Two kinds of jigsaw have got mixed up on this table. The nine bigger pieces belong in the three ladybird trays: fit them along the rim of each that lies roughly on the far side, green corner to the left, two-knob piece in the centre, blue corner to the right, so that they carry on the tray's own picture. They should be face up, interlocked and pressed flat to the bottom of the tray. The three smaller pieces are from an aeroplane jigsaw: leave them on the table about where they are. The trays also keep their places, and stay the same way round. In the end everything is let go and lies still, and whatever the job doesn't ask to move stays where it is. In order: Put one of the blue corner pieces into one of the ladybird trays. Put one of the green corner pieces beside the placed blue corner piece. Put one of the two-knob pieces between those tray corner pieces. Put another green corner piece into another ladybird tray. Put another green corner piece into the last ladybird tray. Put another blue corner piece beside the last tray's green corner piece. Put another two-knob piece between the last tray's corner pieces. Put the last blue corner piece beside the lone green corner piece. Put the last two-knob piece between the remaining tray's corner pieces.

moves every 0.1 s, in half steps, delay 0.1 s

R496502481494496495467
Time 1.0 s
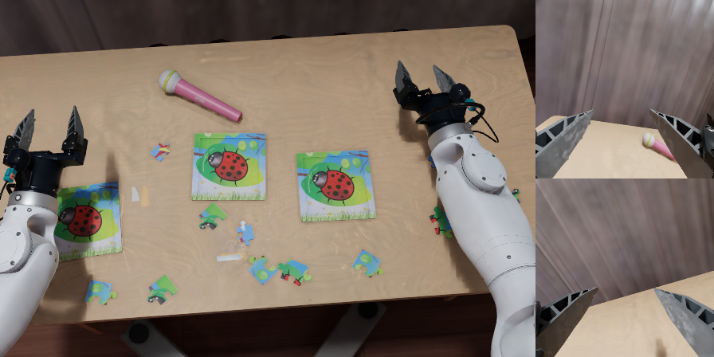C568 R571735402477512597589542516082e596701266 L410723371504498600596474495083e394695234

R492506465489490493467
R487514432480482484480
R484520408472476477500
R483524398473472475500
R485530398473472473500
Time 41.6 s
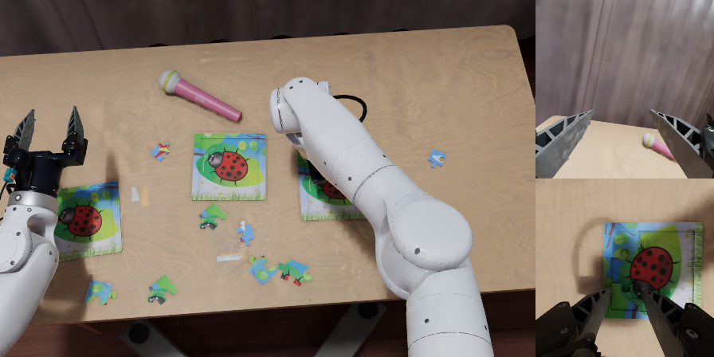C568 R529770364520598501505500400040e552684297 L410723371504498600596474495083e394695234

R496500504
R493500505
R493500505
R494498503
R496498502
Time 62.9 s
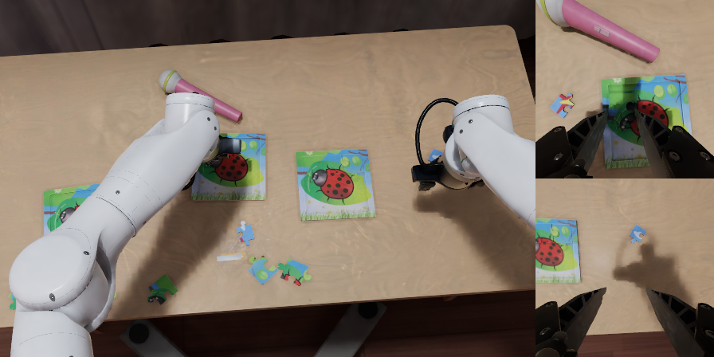C568 R581750344506600506600494506057e609660272 L473767369500597526600500498039e438684285

L507496509
L504494504
L504496502
L504496502
L504496502
L504496502
hold
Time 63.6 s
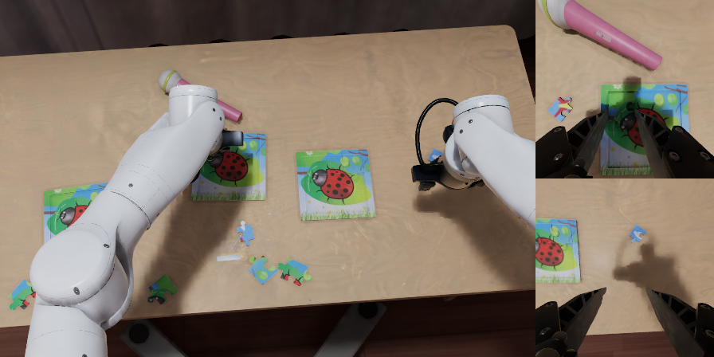C568 R581750344506600506600494506057e609660272 L473767371499597525600500501039e444683286

hold
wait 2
L498506502502500498500
L496510502506500497500
L494514497
L495516493
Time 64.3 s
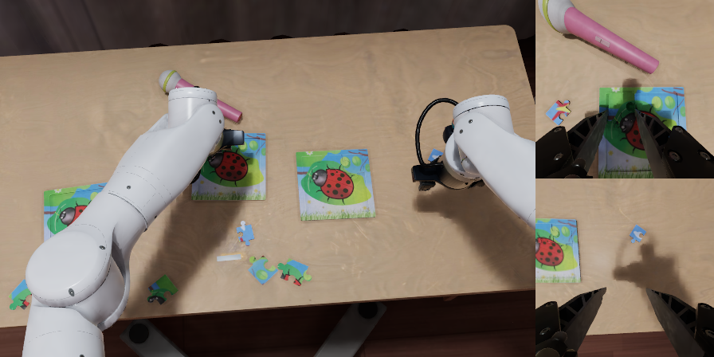C568 R581750344506600506600494506057e609660272 L473767372501596528600499501039e442684286

L500508496
L498506498e504494502
L498504498e504492502
L496500502
hold
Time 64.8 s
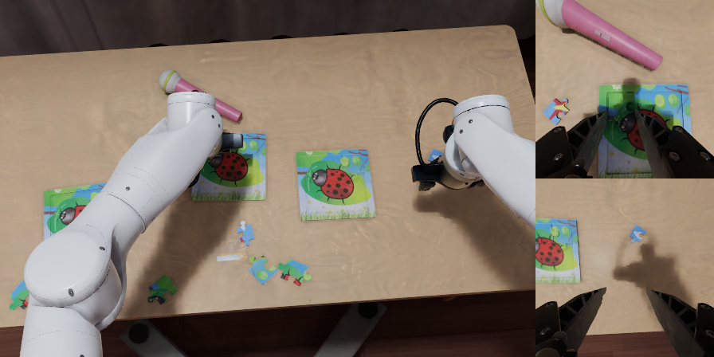C568 R581750344506600506600494506057e609660272 L473769372501596528600499501039e442684286

hold
hold
hold
hold
hold
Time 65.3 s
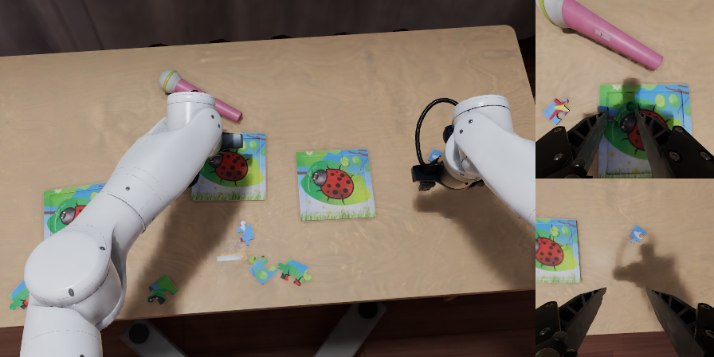C568 R581750344506600506600494506057e609660272 L473769372501596528600499501039e442683286

hold
L498500502
L496502504
L496502504
L496500504
hold
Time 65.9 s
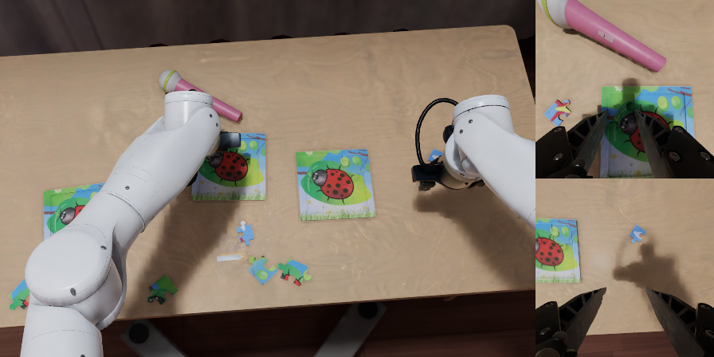C568 R581750344506600506600494506057e609660272 L472769372501596528600498501039e442683286

L498500504
Le510490505
Le506490505
hold
hold
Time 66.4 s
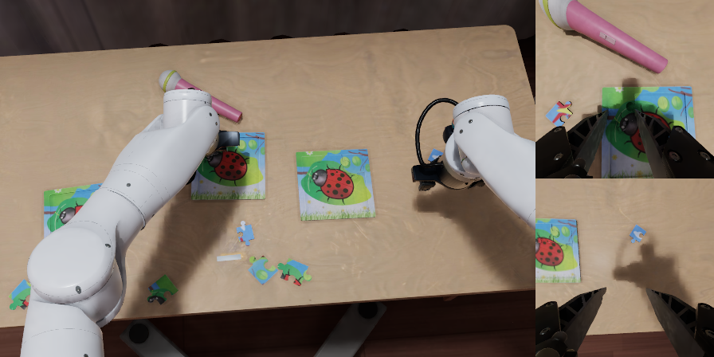C568 R581750344506600506600494506057e609660272 L472769373501596528600499501039e443682287

hold
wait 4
L502500500500500500506
L500500500500500500506
hold
hold
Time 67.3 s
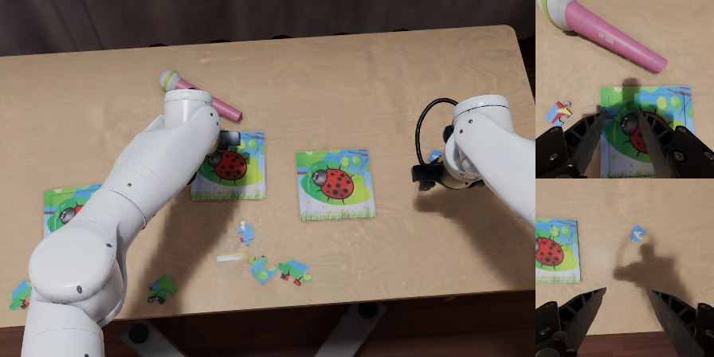C568 R581750344506600506600494506057e609660272 L472769373501596528600499501044e442682287

hold
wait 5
L500486498500500500506
L500470496500500500506
L492464477500508500500
L487468456500516500500
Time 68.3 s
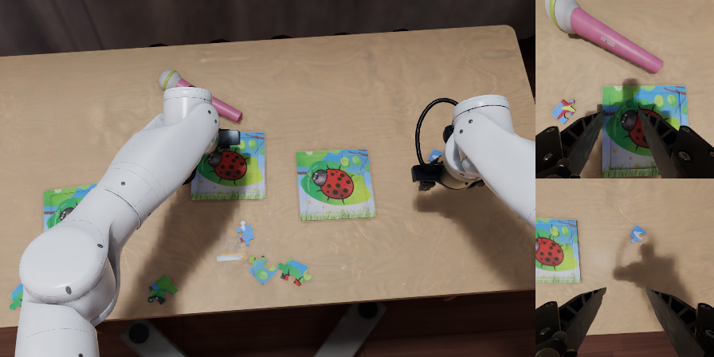C568 R581750344506600506600494506057e609660272 L472766371501596528600499500049e438680286

L476480425500524500500
L472486406500530500500e386470458
L465496398502534502500e393466450
L463498395502534502500
L467502394500534500500
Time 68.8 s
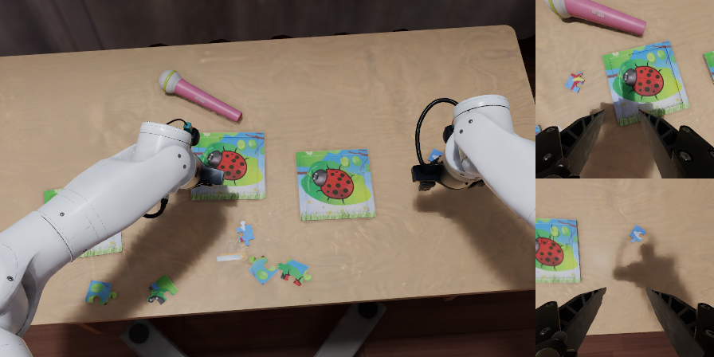C568 R581750344506600506600494506057e609660272 L467762351508596528597499475049e414675277

L467500396500534500500
L467500396500532500500
L469500394500532500500e442464439
L469506394500532502500e448462438
L467510396500532502500
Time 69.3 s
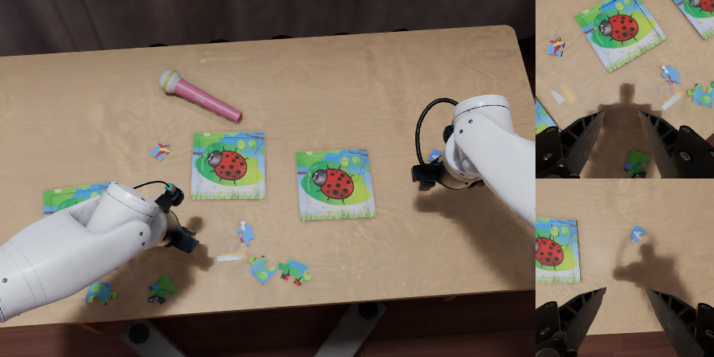C568 R581750344506600506600494506057e609660272 L459762324516595525584499446049e396670260

L469518396500532500500
L467524396500532500500
L475522417498522500500
L482516442498514500500
L493508475500508500500
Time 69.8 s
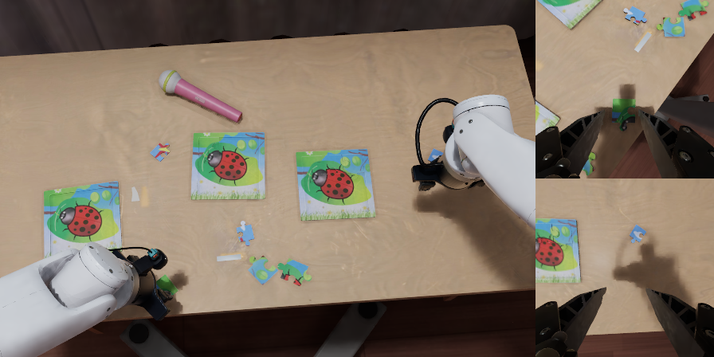C568 R581750344506600506600494506057e609660272 L453767301522595520568500426049e387666245

L495504491
hold
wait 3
L500506504
L497512506
L498516504
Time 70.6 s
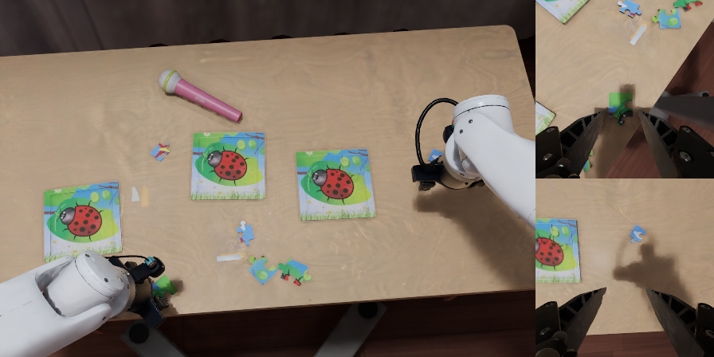C568 R581750344506600506600494506057e609660272 L451768300523595520566500425049e387665243

L500512500500502500500
L500510498
L500514498
L500512498
L502510498
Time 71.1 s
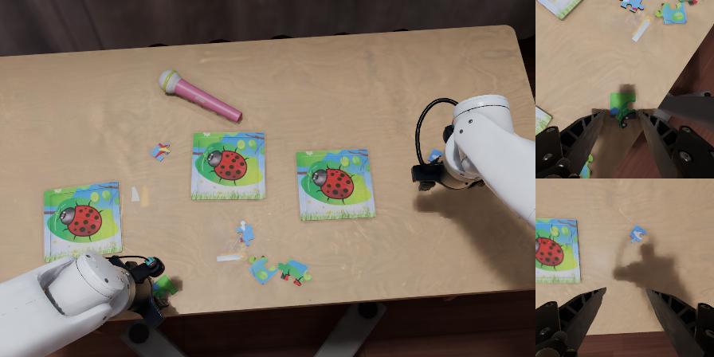C568 R581750344506600506600494506057e609660272 L451770300523595520566500425049e387666244

L502508498
L500506498e503494510
L500504500e503492510
L500502502
L500502502500500502486
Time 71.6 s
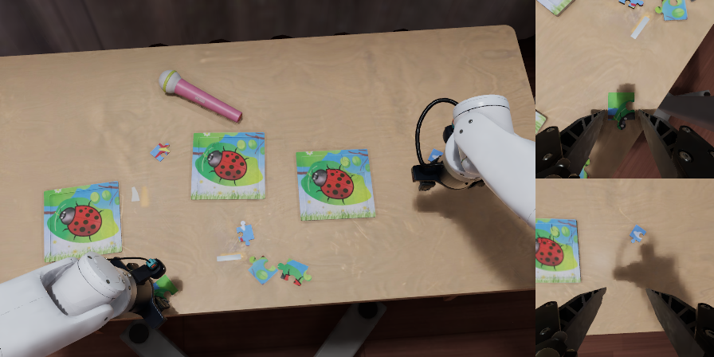C568 R581750344506600506600494506057e609660272 L451772300523595520565500424049e388666246

L500502500500500502486
L500502498500500500492
hold
hold
hold
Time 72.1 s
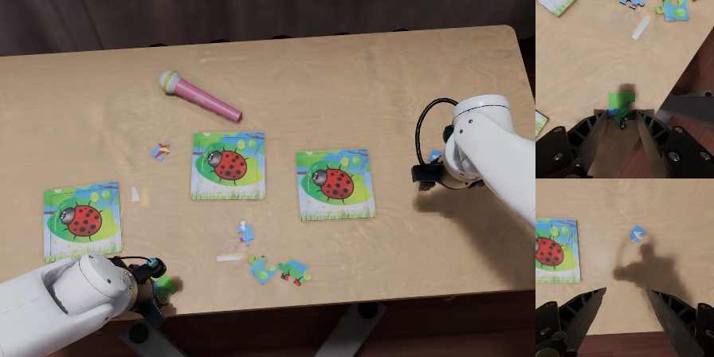C568 R581750344506600506600494506057e609660272 L451772300523595520565500424039e388665246

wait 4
L498480500
L496460500
L482452522500488500500
L468456537500478502500
L441468558499466506500
L426476571497456506500
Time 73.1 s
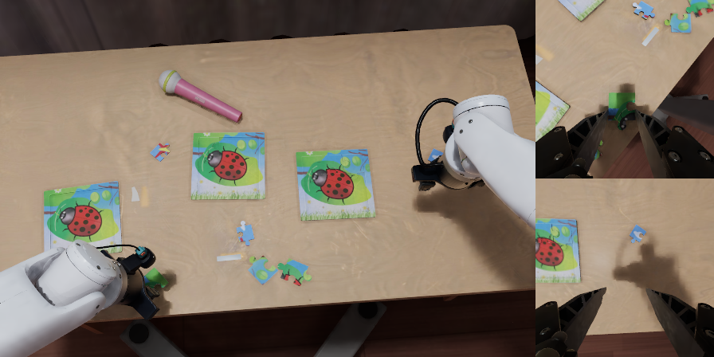C568 R581750344506600506600494506057e609660272 L445764304518597519576499435039e387663244

L417486578495454506500
L419492576495454506500
L419494576495454506500e514488538
L422496572494456503500e517486544
L417496578495456506500
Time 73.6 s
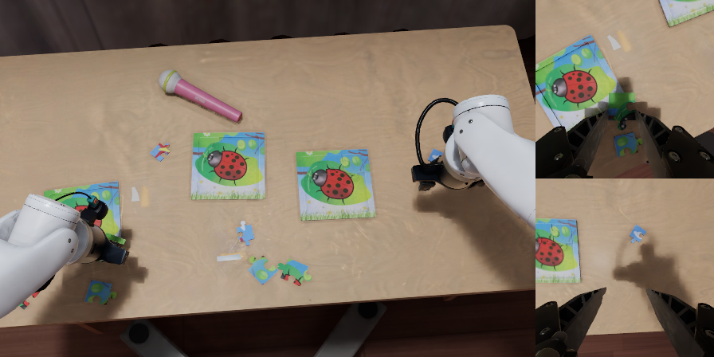C568 R581750344506600506600494506057e609660272 L426763319507598518595499469039e389662249

L417502576493454505500
L420510574492454503500
L422516572494454501500
L440514556496464502500
L458510540496476502500e534502544
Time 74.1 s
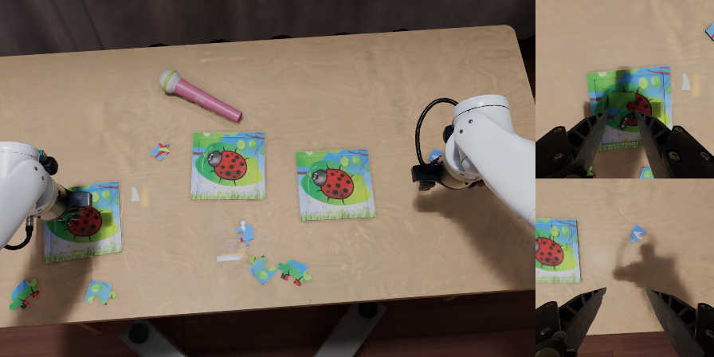C568 R581750344506600506600494506057e609660272 L406765336499599512600500509039e395663261

L482504522498490500500e521494528
L491496513
L499496506
L502496504
L503496506
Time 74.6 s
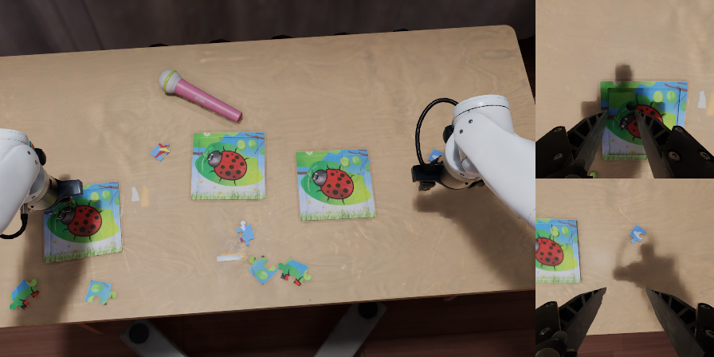C568 R581750344506600506600494506057e609660272 L402766340498599510599501516039e399664266

L501496506
L502496504
L502498502
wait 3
L498504500
L494510501500498498500
L494514499
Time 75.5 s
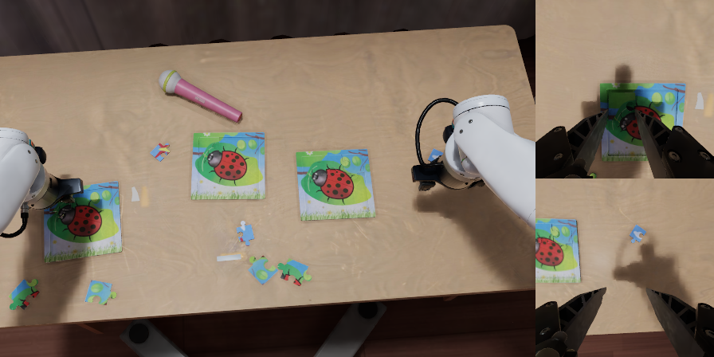C568 R581750344506600506600494506057e609660272 L402766340498599511599500516039e399663266

L498514498
L502514498e511494513
L502512498e511490513
L496506500
hold
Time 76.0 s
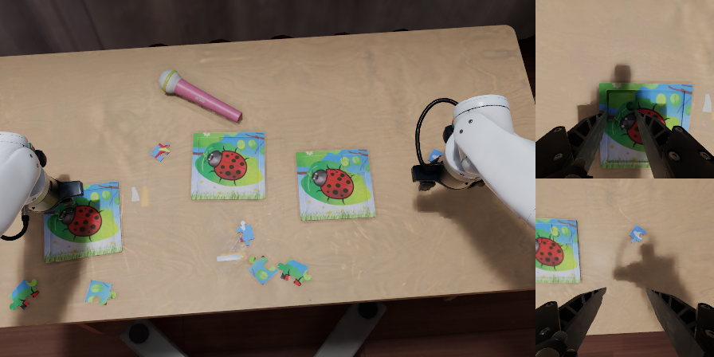C568 R581750344506600506600494506057e609660272 L401769340499599510599500517039e401663268

hold
hold
hold
L498502500
L496502502
L496504502
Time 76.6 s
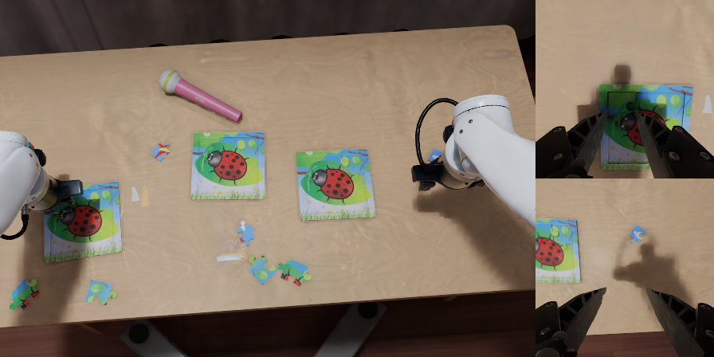C568 R581750344506600506600494506058e609660272 L401769341499599511599499517039e401663268

L496504502
L496502500
L496502500e511488511
Le509488511
hold
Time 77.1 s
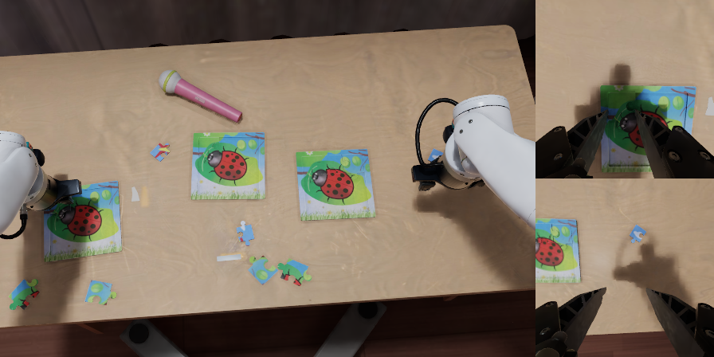C568 R581750344506600506600494506058e609660272 L400770341499599511599499517039e402663269

hold
hold
hold
hold
hold
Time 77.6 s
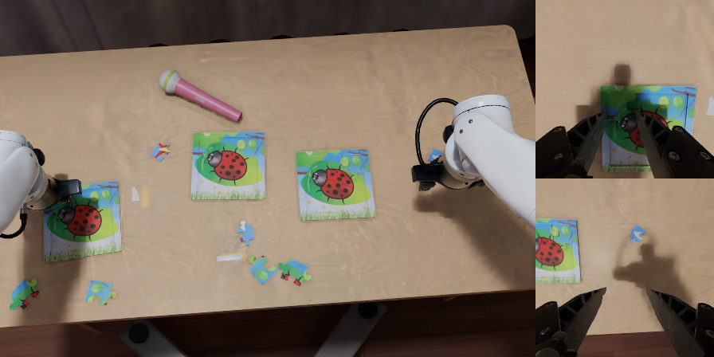C568 R581750344506600506600494506058e609660272 L400770341499599510599500517039e403662270

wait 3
L502496500496500500500
L504492498494500499500
L506492501492500497500
L504494498490500497500
L504498500492500499500e526496523
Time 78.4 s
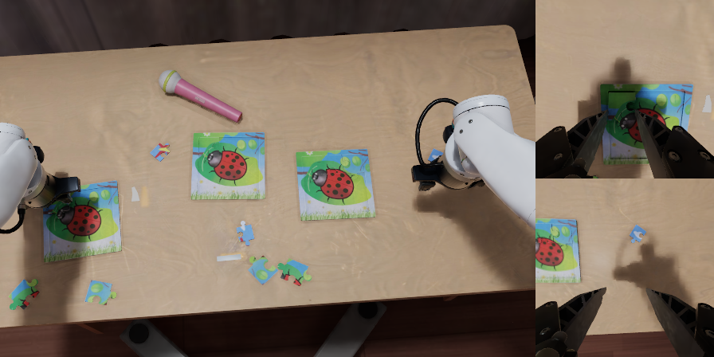C568 R581750344506600506600494506058e609660272 L400768341500600505599499517039e404662272

L504502498492500499500e524494523
hold
hold
hold
hold
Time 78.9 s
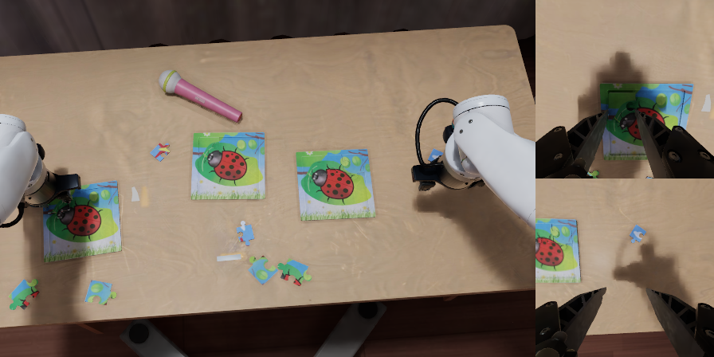C568 R581750344506600506600494506058e609660272 L401768341500600501598500517039e408662275

hold
L502502500
L502504500502498500500
L500508498
L498508496
L496506498e507494507
L496502500e507492507
L494498501
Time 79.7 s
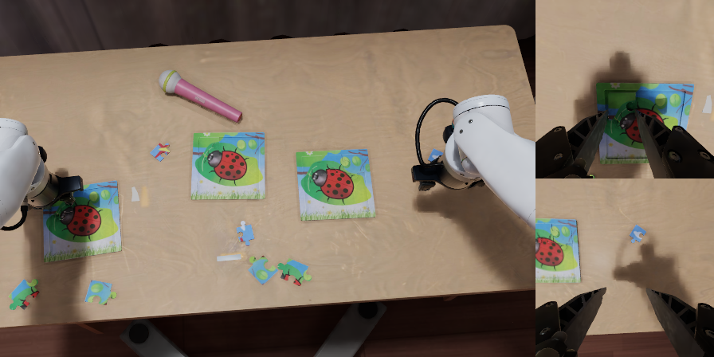C568 R581750344506600506600494506058e609660272 L401770340501600502598499518039e408662275

hold
hold
hold
hold
hold
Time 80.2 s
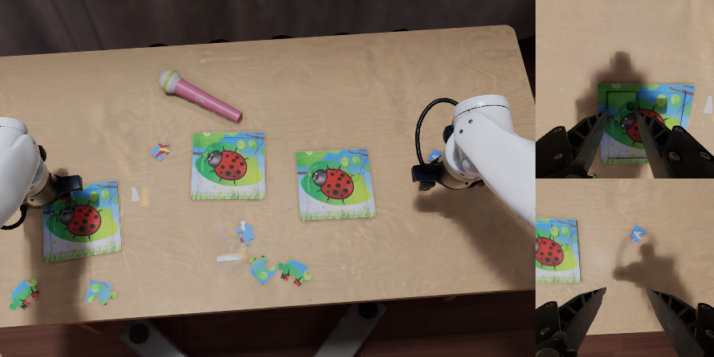C568 R581750344506600506600494506058e609660272 L401769341500600502598499518039e409661275

hold
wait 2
L500500502
L498502502
L496504502
L496504502
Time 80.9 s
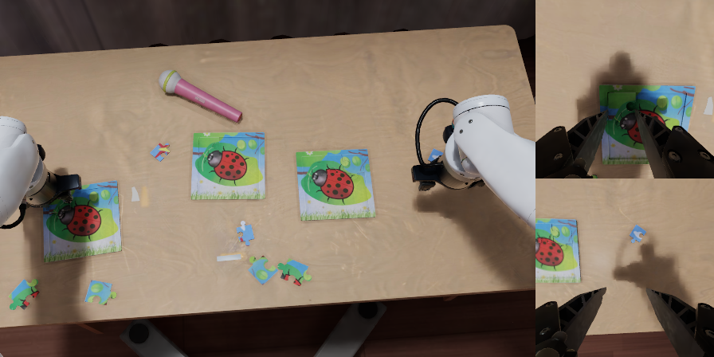C568 R581750344506600506600494506058e609660273 L400769341500600502598499518039e409661276

L498504502e513496511
L498504500e515492512
L496500502
hold
hold
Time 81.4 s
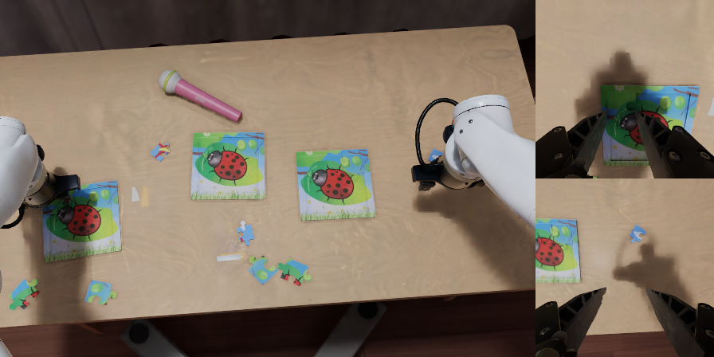C568 R581750344506600506600494506058e609660273 L400770341500600502598500518039e411661277

hold
hold
L500500500500500500506
L500500500500500500506
hold
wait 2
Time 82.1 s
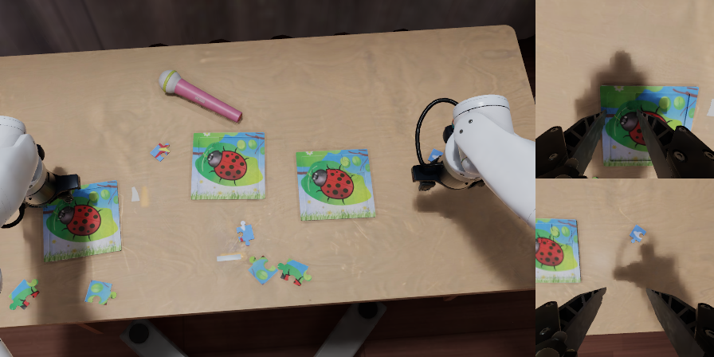C568 R581750344506600506600494506058e609660273 L400770341500600502598500518044e411660277

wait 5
L500484500500500500506
L502466498500498500506
L508462483502486502500
L515468469504476502500
L532478447504462500500
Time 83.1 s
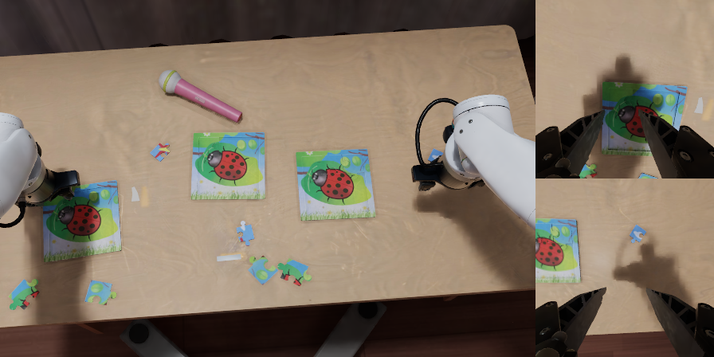C568 R581750344506600506600494506058e609660273 L402764339498600504596500528049e407654273

L541484434506448501500
L546492425506446503500
L546496425506448503500
L550498425504448502500e454510443
L550500425504446502500e452530441
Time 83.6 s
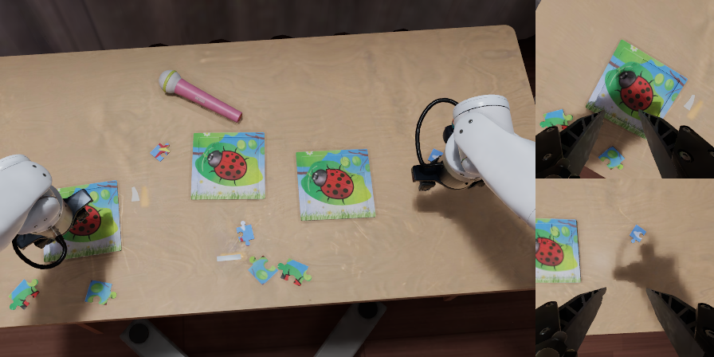C568 R581750344506600506600494506058e609660273 L411762324492599508574501567049e398646263

L556506428504446500500
L553514423502446502500
L554522425502446504500
L554528423502446504500
L545526438500460502500
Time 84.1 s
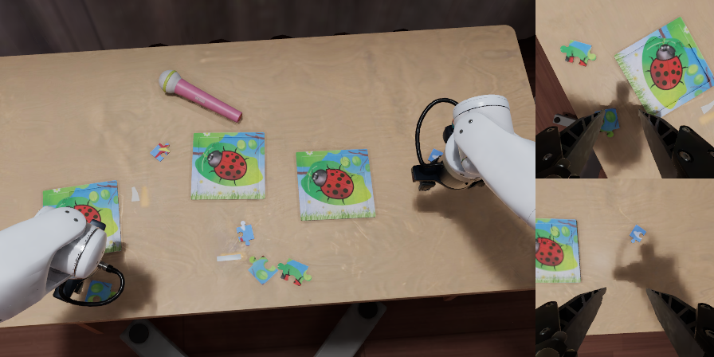C568 R581750344506600506600494506058e609660273 L422764307482598507531499595049e391656253

L531520453498474502500
L514510477498488500500
L507506489
L500502496
hold
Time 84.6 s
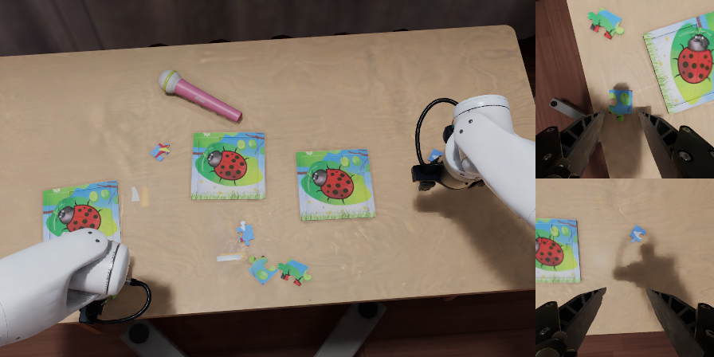C568 R581750344506600506600494506058e609660273 L428767300480598504515499599049e390662252

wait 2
L496508498
L494514497500504500500
L494516499
L494510497e495526487
L498510500e496530485
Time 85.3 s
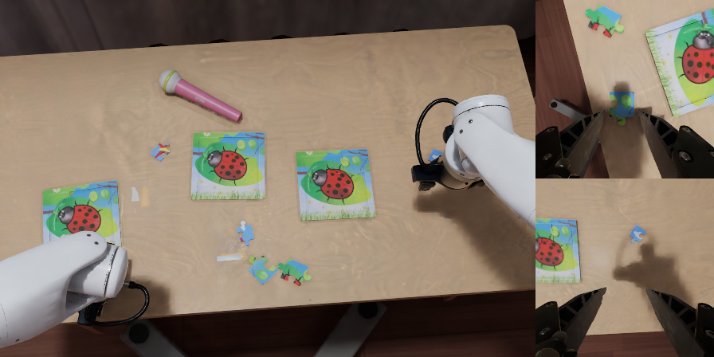C568 R581750344506600506600494506058e609660273 L426769300480598504517499599049e390664252

L502514496
L500512496
L500508500
L502504502e499524490
L502504502e499528488
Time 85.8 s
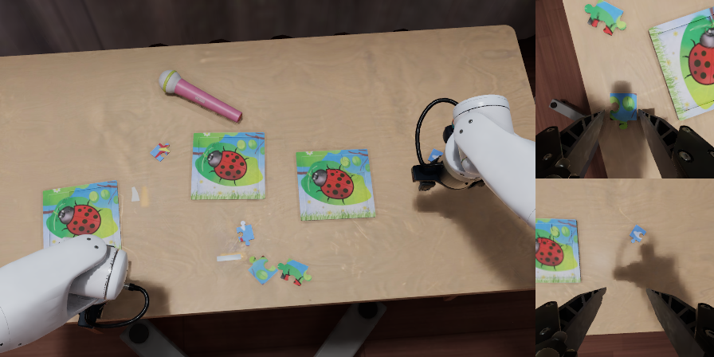C568 R581750344506600506600494506058e609660273 L426771300480598504516500599049e390667250

L502504498
L500504498
L500502500500502500486
L500502500500502502486e501512494
L498502500500500502492e501512494
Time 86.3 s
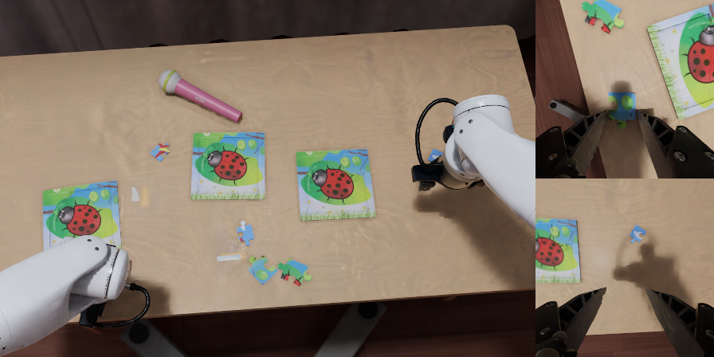C568 R581750344506600506600494506058e609660273 L427772300480598504517500599042e389670248

hold
hold
hold
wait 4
L500480500
L500460500500504500500
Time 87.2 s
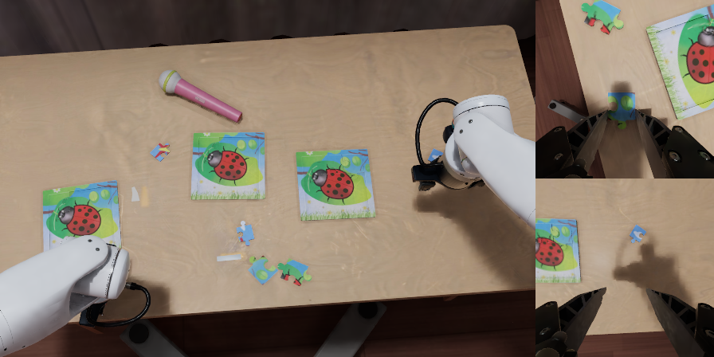C568 R581750344506600506600494506058e609660273 L427771299480598503516500599039e389671248

L495452524502516498500
L492456537500524496500
L488466559501538494500e500498500
L484476575501550494500e503504506
L482488574499552494500
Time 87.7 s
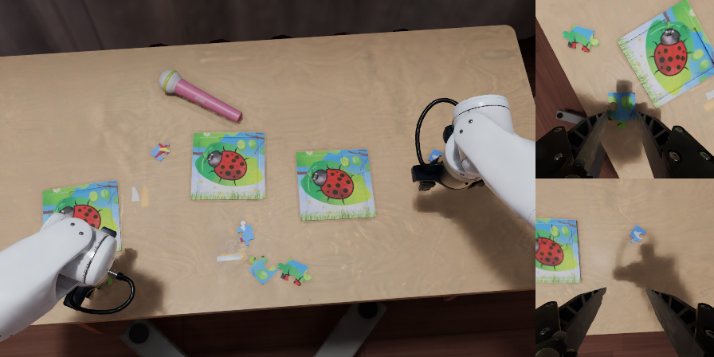C568 R581750344506600506600494506058e609660273 L426763307486599506540500591039e389668247

L484496575497554494500
L483494581498554496500
L483494581498554496500
L484500579496554496500
L482508578494554497500
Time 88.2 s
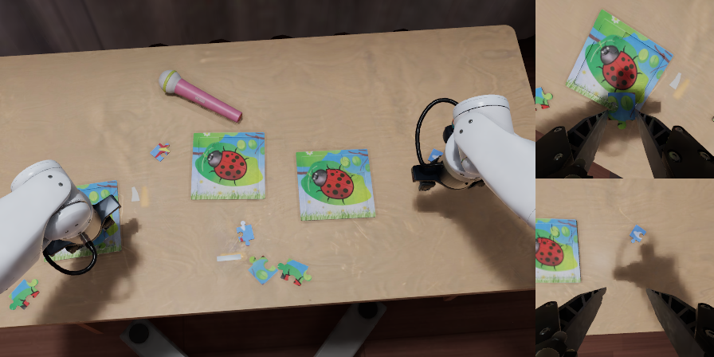C568 R581750344506600506600494506058e609660273 L422762327498600506583499555039e394669257

L484516579494554499500
L485522579494552499500
L490522559496540502500
L494520540496526502500
L498510518498512502500
